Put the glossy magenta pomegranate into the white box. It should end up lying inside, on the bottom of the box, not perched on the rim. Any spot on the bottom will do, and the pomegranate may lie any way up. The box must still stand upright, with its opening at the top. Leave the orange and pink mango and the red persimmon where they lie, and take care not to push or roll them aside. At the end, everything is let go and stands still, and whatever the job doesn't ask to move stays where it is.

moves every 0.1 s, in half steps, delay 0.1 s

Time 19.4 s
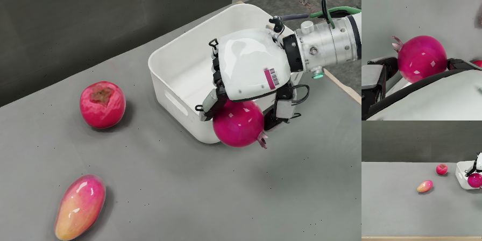C552 R520644371483599502402483509076e606589327

R491490558500530500490
R493490548502524501490
R493494545500524500490
R491498558500530500490
R493500548501524498490
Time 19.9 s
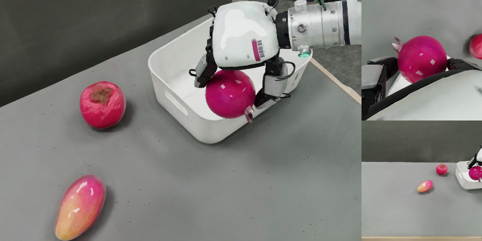C552 R518642385483598505407483533076e605587328

R494504546501524498490
R490506557500530500490
R496506547500524500490
R500510540499520497490
R497512543501522498490
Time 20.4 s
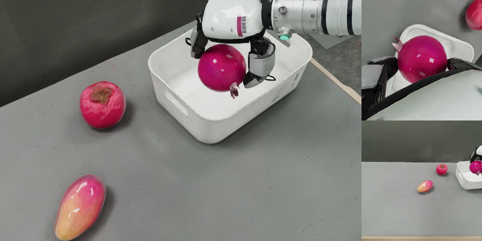C552 R516643396483598509416481551076e601581331

R501516543500524496490
R500514526498514496490
R495510518498510499490
R496508521500512500490
R498510518500512500490
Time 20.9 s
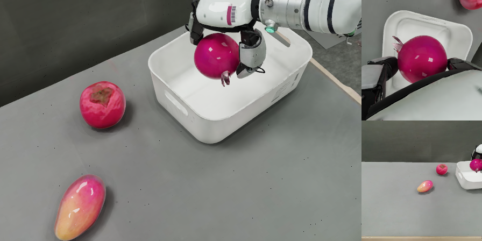C552 R515646405487598512425482564076e595577334

R500508514500508500490
R499508513498508499490
R498506515500508500490
R497506512500508500490
R498506511500506500490
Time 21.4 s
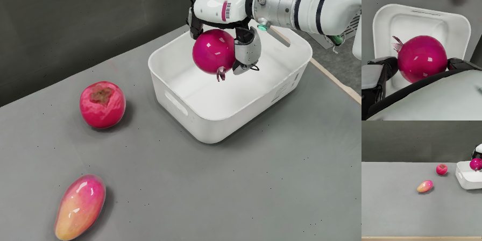C552 R515647408488598512429482569076e593578336

R500504507
hold
hold
hold
hold
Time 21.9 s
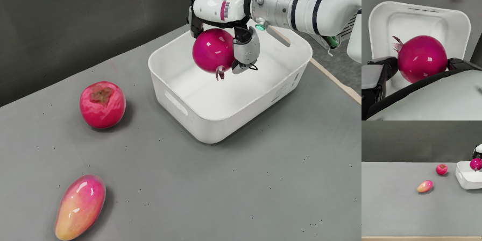C552 R515648409488598513430483570076e592579336

R495528504
R491558506
R496550502
R495548504
R489552510
R492562505
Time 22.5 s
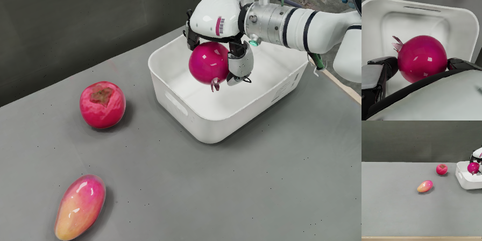C552 R513660411488598512431482570076e587583339

R495534504
R495526504
R494528506
R497534505
R495524504
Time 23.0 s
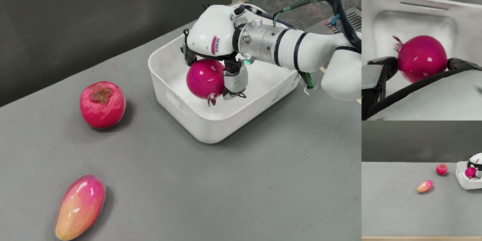C552 R512669411488599512430483570076e581587341

R496518502
R498514503
R498512503
R498514503
R499516502
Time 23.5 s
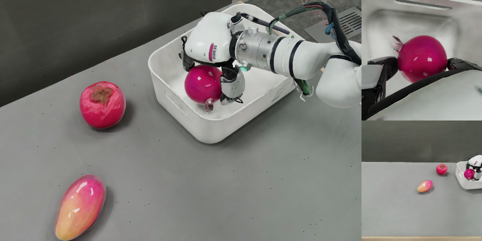C552 R512673412488598512430483570076e577590341

R498514503
R499508502
hold
hold
hold
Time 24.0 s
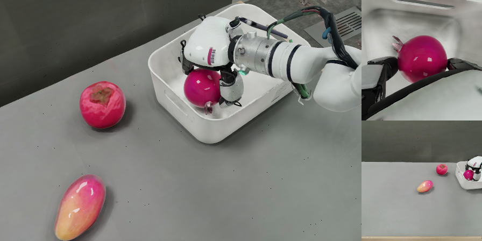C552 R512675412488598512430483570076e576592341

R500500500500500500522
R500500500500502500522
R500500500500502500518
R499500497497500501511
R503500499498500499508
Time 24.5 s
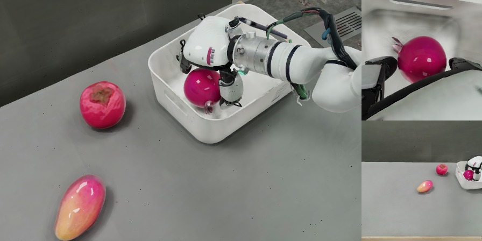C552 R511675412487599511431483570085e576592341

R502498504501500498506
R502500501500500500505
R500500500499500502505
R500500500500500500505
R504478498500500500505
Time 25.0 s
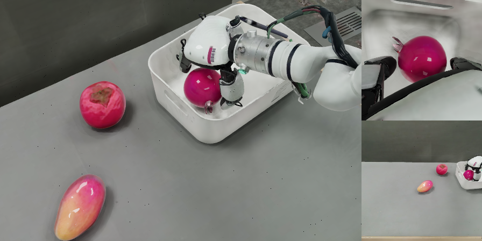C552 R512674413488598512431483570087e577590341

R504456493500500500505
R507428493
R510418488
R512410489
R515414488
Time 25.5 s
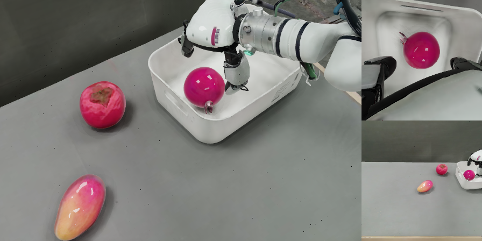C552 R513658410488599513430483569087e586583339

R513426491
R510436495
R507466497
R502486501
hold
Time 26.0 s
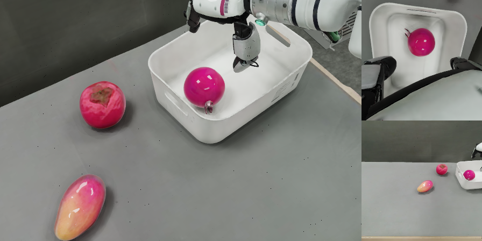C552 R515646409488598513431483570087e593578336

hold
hold
hold
hold
hold
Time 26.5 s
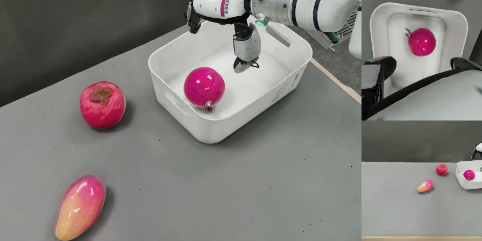C552 R515646409488598512431483570087e593578336

hold
hold
hold
hold
hold
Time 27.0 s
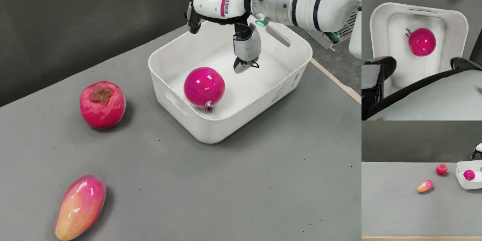C552 R515646409488598512431483570087e593578336

hold
hold
hold
hold
hold
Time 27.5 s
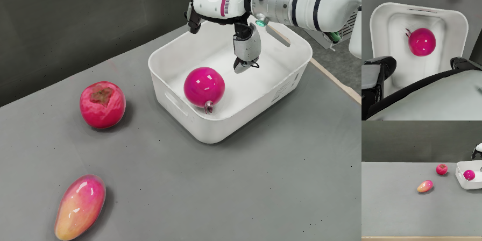C552 R515646409488598512431483570087e593578336

done
